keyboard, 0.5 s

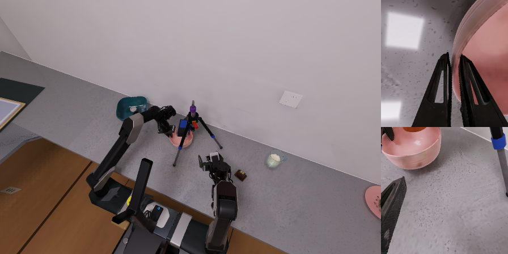R 99 965 514, -24 27 93, 97 0 25, 88. L -122 1090 717, 28 96 -4, 95 -28 -10, 6. Camera 1152, 0 81 59, 100 0 0

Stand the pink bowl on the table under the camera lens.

L> d2 f6 s1 x6
